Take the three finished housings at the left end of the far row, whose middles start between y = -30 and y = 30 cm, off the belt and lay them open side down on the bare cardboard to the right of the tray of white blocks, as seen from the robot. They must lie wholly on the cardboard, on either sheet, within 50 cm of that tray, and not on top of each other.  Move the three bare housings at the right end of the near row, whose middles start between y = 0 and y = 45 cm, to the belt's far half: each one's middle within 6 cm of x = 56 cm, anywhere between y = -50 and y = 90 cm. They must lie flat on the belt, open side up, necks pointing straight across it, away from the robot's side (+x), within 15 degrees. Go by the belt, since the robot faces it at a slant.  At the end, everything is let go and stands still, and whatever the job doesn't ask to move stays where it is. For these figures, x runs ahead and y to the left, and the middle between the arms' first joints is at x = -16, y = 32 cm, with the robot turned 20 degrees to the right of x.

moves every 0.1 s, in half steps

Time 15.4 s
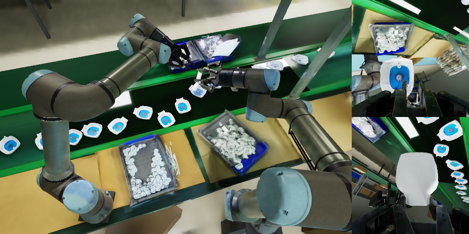C557 R527664417422543545468534412045 L523666433580544459557466575024

R587590602449536494490
R619620618434548490490
R646648620425558488490
R670666606417564484490
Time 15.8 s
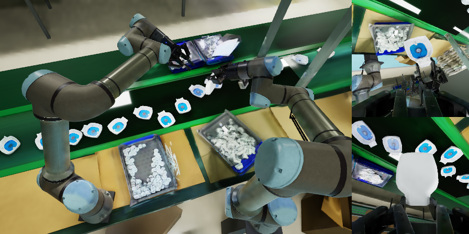C557 R549686438440567544441500419045 L523666433580544459557466575024

R692682584411568483490
R707686555407570478490
R712682523408570475490
R711670491411566470490
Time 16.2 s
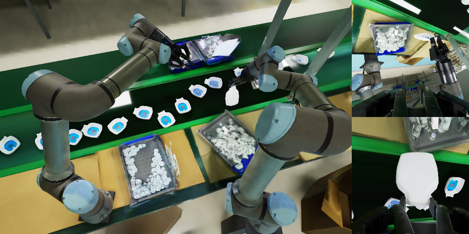C557 R582715447463590522414475455045 L523666433580544459557466575024

R704652466416560469490
R689628447421554467490
R670604439429546467490
R646580437438538469490
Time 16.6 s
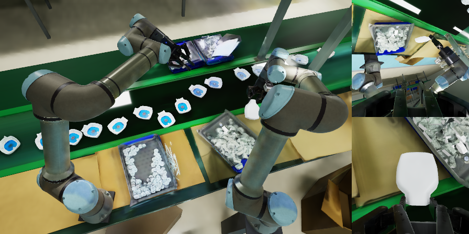C557 R617740439484597482401483500045 L523666433580544459557466575024

R618560444450528475490
R589542454463520481490
R554524471477510487490
R525512486491504495490
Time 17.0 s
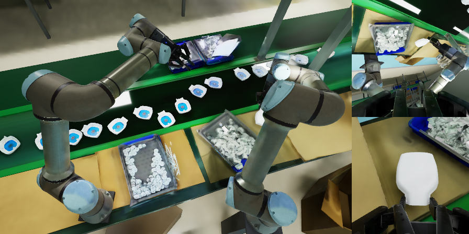C557 R635748430493591459401500517045 L523666433580544459557466575024

R505504496
hold
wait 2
L501508502501500502500
L506532505503500508500
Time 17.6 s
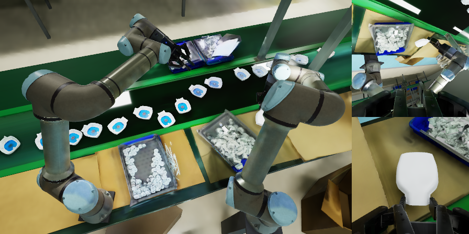C557 R636748430493591459402500517045 L523666433580544459557466575024

L513568510506500518500
L521606517509498528500
L524632522514496535500
L526652530518492539500
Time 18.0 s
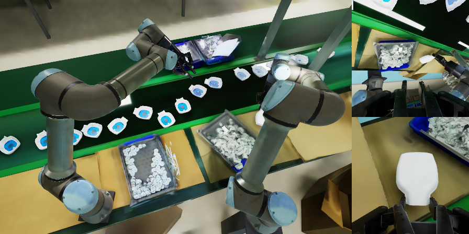C557 R636748430493591459401500517045 L527685436571561465561471573024

L525664539521490544500
L525670549523486546500
L523668556527484545500
L521660560530480542500
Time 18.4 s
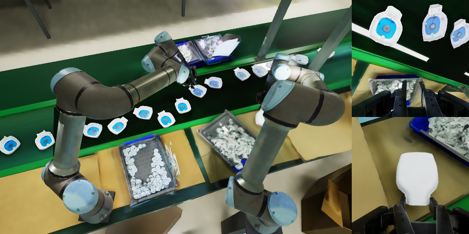C557 R636748430493591459401500517045 L532715445553583482562477575024

L518648562533478540500
L515632562533476536500
L512614559533474530500
L510594553532476526500
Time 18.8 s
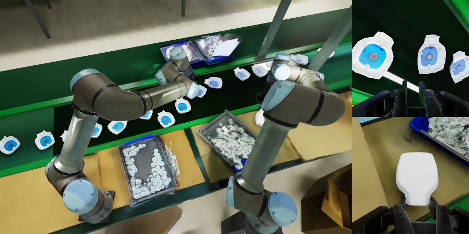C557 R636748430493591459401500517045 L534738456534594508556473578024

L508574547529478521500
L507556538525482516500
L504542528519486511500
L502526516512490506500
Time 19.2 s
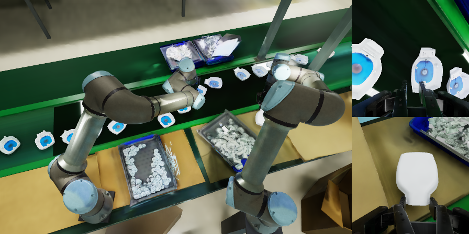C557 R636748430493591459401500517045 L536747462524594525550466579024

L499514508504496502500
L498506501
L497506500
L497504500
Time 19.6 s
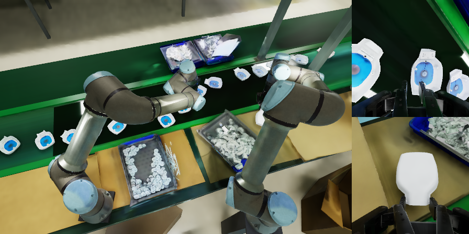C557 R636748430493591459401500517045 L536748463523593527549465580024

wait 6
R501506502 L503510500
R501514502 L506518501
R501520502 L510524503
R500520500499502498490 L511520504
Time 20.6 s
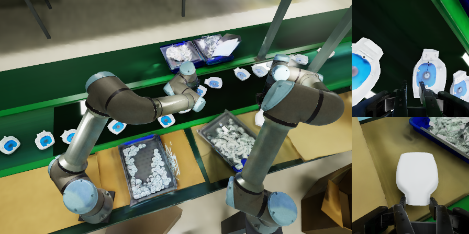C557 R636751430493591459401500517045 L536752463523594527549465580024

R500518500 L512520506
R500518500 L511520507
R501518502 L511522507
R501518502 L509522505
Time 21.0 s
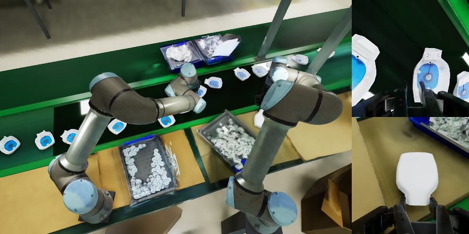C557 R636754430493591458402500518045 L537756464523594527549465580024

R502516499 L509520505
R502514499 L508516507
R502508499 L506508505500500500476
L504502502500500500476
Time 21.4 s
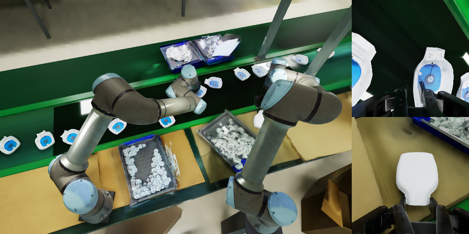C557 R636757430493591458402501518045 L538759465523594527549465580017

R500498500500500500518 L503496500500500500477
R500498500500500500518 L503496500502500499491
R500498500500500500518 L503496500
R501498502500500500512 L503496500
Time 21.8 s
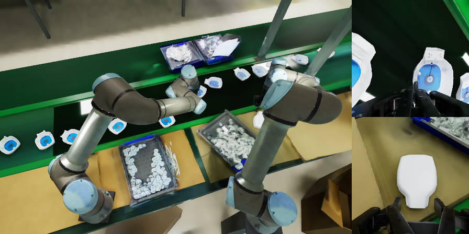C557 R636757430493590458402500518062 L538759465523594527549465580003

R501474502 L503472500
R501450502 L503448500
R496442498493506511500 L505440496500498490498
R493452498486512521500 L505448494500496480498
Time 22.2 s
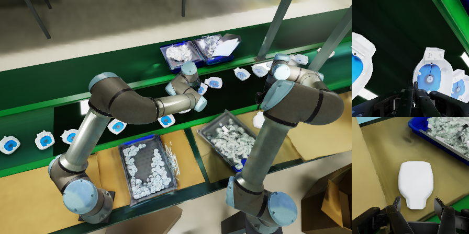C557 R636749430489589456402497520062 L539752465526593527548464580003

R481458495480518530500 L509450483500492470498
R473456491480518533500 L512444476500492467498
R463448488479520534500 L516436462500490467498
R461446485479520534500 L517430457500492467498
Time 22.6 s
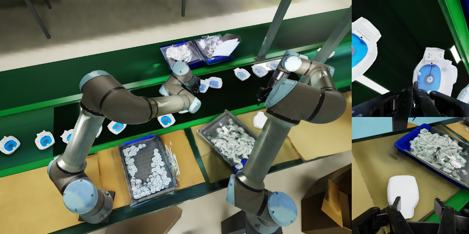C557 R630740428465578447408481533062 L541741459542586529535456583003

R454442483479520534500 L522424447500490467498
R450440481479518534500 L524420443500492467498
R445434482479518534500 L527416436500492467498
R441434480479518534500 L527412434500492467498
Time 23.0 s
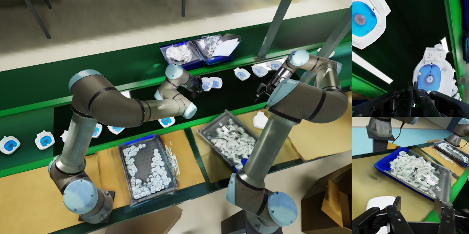C557 R622730425446562443416469545062 L545729451555577531522451584003

R440430478479520534500 L529408430500492467498
R437430478479520534500 L529406430500490467498
R436428476479520534500 L531404426500492467498
R433428476479520534500 L531404423500492467498
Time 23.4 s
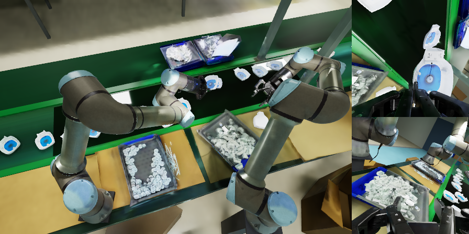C557 R609715420425537445433458562062 L551710436570562535505448585003

R433424476479520534500 L530402421500492467498
R432422477480520533500 L530402421498490468498
R430422475479518534500 L532400420498490468498
R430422475479518534500 L532400420500492467498
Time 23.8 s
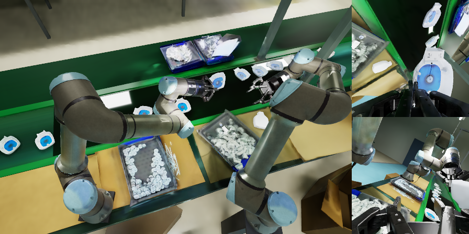C557 R597701416413512451452455575062 L557692421579547539489449585003

R432424474479518534500 L532402420500492467498
R430422475480520533500 L532404420500492467498
R430424475479520534500 L530404418500490467498
R430424475479520534500 L529404420500490467498
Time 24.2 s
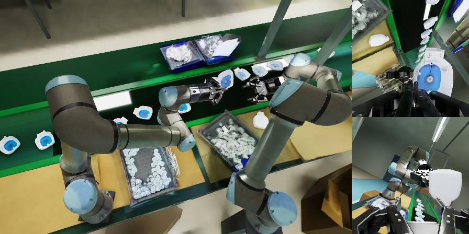C557 R586689412409489461469457585062 L562676408584532543476452584003

R430426475479518534500 L529402420500490467498
R430424475480518533500 L530402421501492469498
R437432478482516526500 L526412426500494474498
R446440479486514521500 L523422434500494480498
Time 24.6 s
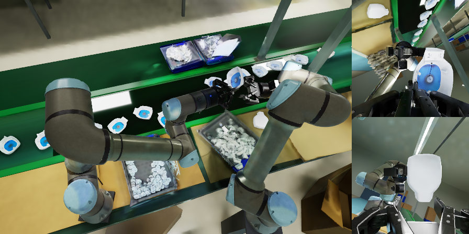C557 R574675407410466475488464593062 L568659394587516547462458582003

R469466489493506511500 L512456463499496488498
R486486495496502505500 L505480484
hold
hold
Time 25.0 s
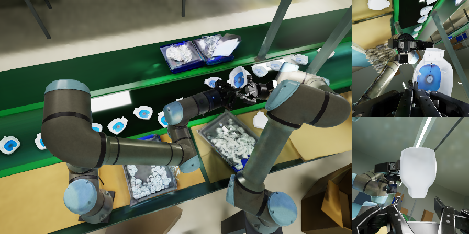C557 R570671406411460479492467594062 L569653389586512549459460582003

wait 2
R493498501500498500500
R487498500500496500500
R482494499
R480492497500496497500
R483492498
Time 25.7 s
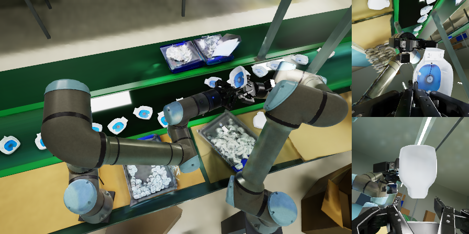C557 R567670405411461477490467594062 L569653389586511549459460582003

R482490496
R479488496
R468478492500498500500
R461472489
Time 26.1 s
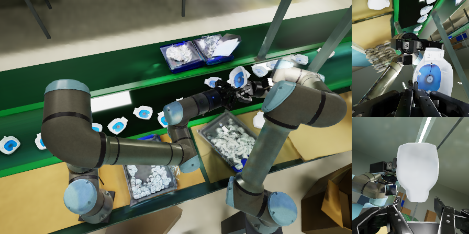C557 R562667405411461476489468594062 L569653389586511549459460582003

R473478491
R488490497
R499498498502500499460
R500498500502500499460
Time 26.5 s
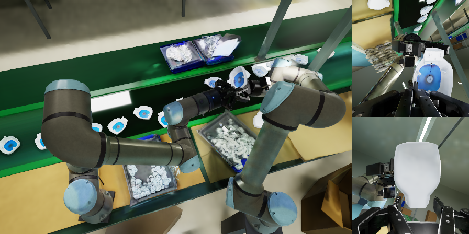C557 R560666404411462475488468594053 L569653389586511549459460582003

R500498500503500500460
R500498500501500502460
R500498500500500500460
R500500500500500500460
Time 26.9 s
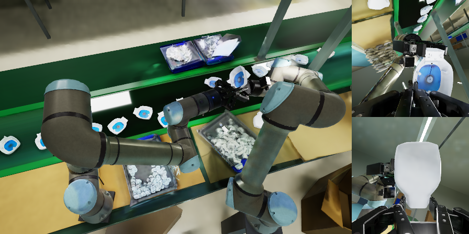C557 R560665404411462475488467594045 L569653389586511549459460582003

hold
hold
hold
hold
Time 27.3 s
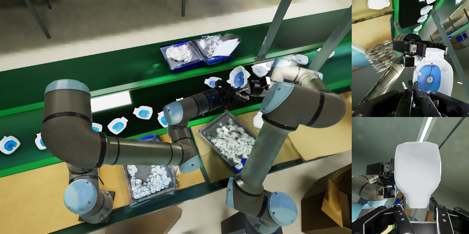C557 R560665404411462475488467594045 L569653389586511549459460582003

L500500500500500500522
L500500500500500500522
L500500500500500500522
L500500500500500500510
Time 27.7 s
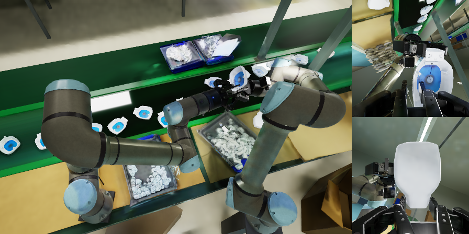C557 R560665404411461475488467594045 L569653389586511549459460582024

L485488491
L469476483
L456464476
L454462477
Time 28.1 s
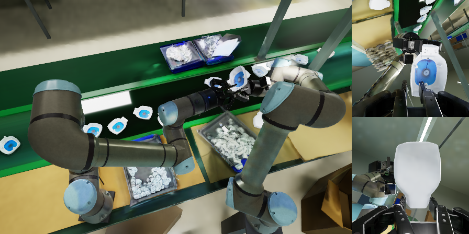C557 R560665404411461475488467594045 L564649386587512549459460582024

L471474485
L488488494
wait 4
R502502499
R506508495502498499490
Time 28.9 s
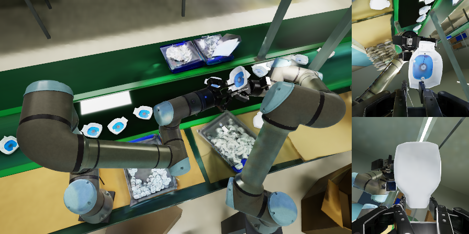C557 R560666404411462475488466593045 L561647385586511549459460582024

R514518492506494495490
R523530487509492493490
R532540486513492490490
R539552482516490488490
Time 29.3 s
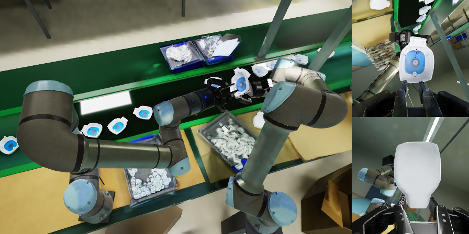C557 R564672402411468469482461590045 L561647385586511549459460582024

R547562482518488484490
R555574483520488480490
R563584487520488474490
R571596491522488470490
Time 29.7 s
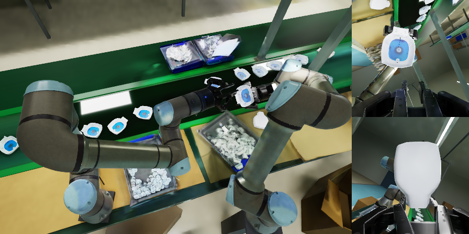C557 R574686399410485458469453583045 L561647385586511549459460582024

R579602494523488464490
R590610501522490460490
R600614508521492456490
R612616517520494451490
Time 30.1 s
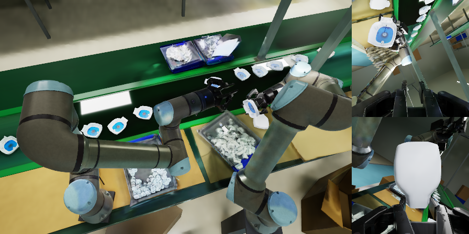C557 R591707399413515453452452573045 L561647385586511549459460582024

R622616527520496447490
R633612534520500444490
R641606542519506443490
R651596545518510441490
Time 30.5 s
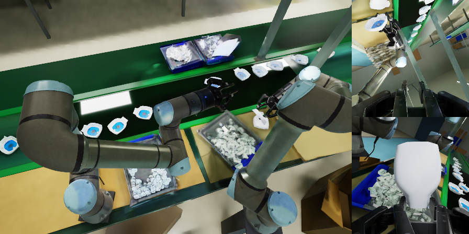C557 R616728406425550457437464568045 L561647385586511549459460582024

R656584548518514441490
R659572549516516442490
R661558548516518445490
R660544546514520446490
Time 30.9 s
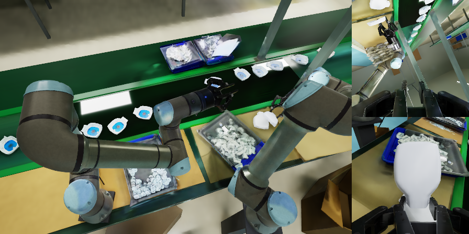C557 R641740414442575469433478571045 L561647385586511549459460582024

R655532544515522448490
R647522540513524452490
R635510534513524457490
R622502527512522463490
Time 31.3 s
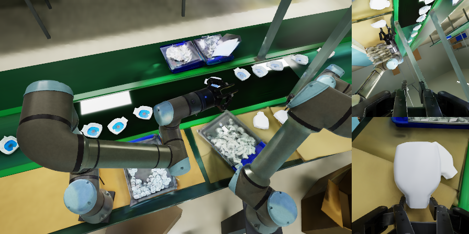C557 R671745422468593484441493580045 L561647385586511549459460582024

R603498522511518469490
R582496515508516474490
R561492511505512481490
R538494506504508489490
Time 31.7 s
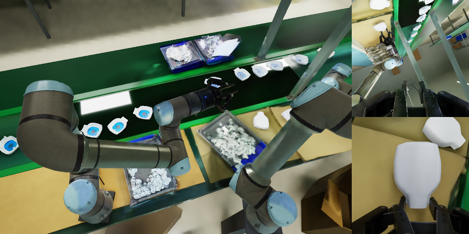C557 R686745425481598491448497585045 L561647385586511549459460582024

R517494502
R506496501
hold
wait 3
L505504506500500503500
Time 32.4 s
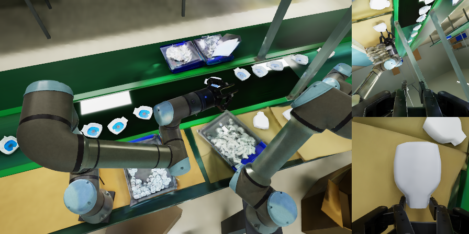C557 R687745425482598492448497585045 L561647385586511549459460582024

L524518524502500509500
L548538552503500520500
L570564580505498529500
L582588609505498539500
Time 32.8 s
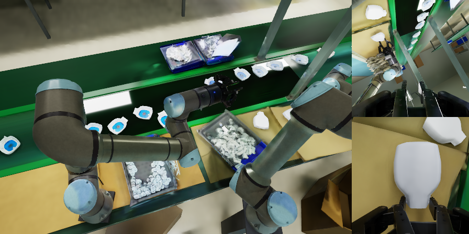C557 R687744425482598492448497586045 L571655395584522550464453581024

L586614634503498546500
L578634657499500551500
L563656673496500554500
L544676684493502553500
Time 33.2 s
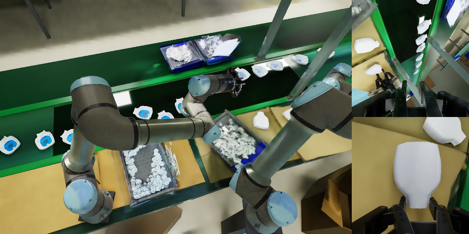C557 R687744425482598493448497586045 L583676420574544550478445581024

L519690685490504553500
L494698682485506549500
L468698671481506547500
L450690658479506542500
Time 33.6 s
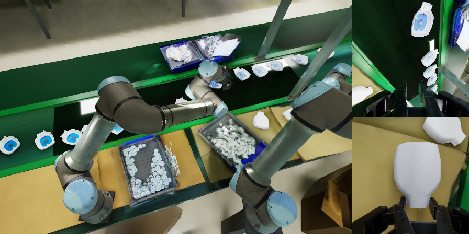C557 R687744425482598493448497586045 L582716458555573542500450587024

L437678635478506537500
L433658610479504529500
L435632583483504523500
L447598559485502517500
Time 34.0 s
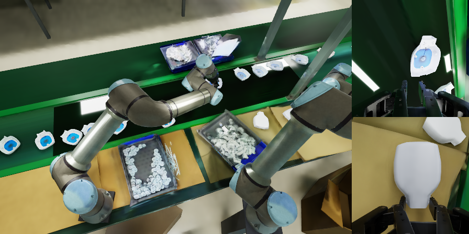C557 R687744425482598493448497586045 L572741476542585532510461591024

L466560534490502510500
L485526514495502504500
L496508501
hold
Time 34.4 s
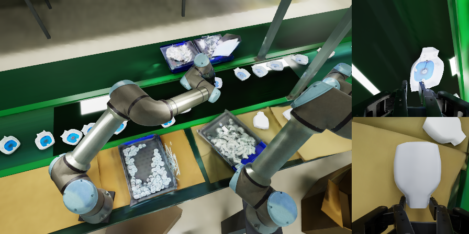C557 R687744425482598493448497586045 L567748480539588528513465593024

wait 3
R500508500 L504508502
R500514500 L508516501500504500500
R500520500 L511522504
R499524498 L512524503500506500500
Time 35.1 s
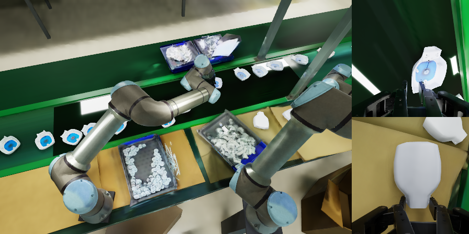C557 R687746426482598493448497586045 L569751480539588527515465593024

R499524498 L512522506
R498526497 L512524506
R498524497 L511524507
R499524498 L511524507
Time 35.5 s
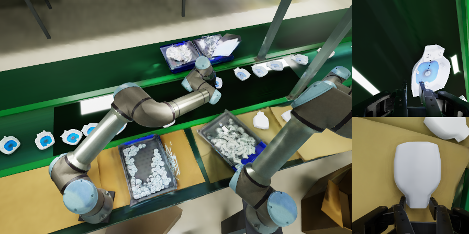C557 R687750425482598493448497586045 L571755482540588527516465592024

R499522498 L509522505
R499520498 L509520505
R499514498 L507514502500502500476
R499508498 L504506499500502500476
